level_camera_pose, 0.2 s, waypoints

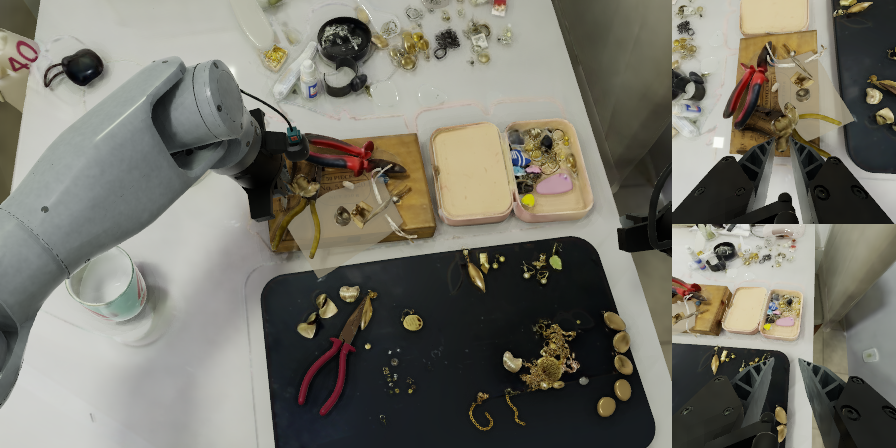R 361 696 338, -12 83 55, 98 1 20, 28. L -72 763 418, 32 93 18, 13 15 -98, 16. Camera 830, 0 90 43, 100 0 0
R590674335488583555598501520028 L482691355532593518513515402016

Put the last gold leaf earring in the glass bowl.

L474691358534591523527514405010
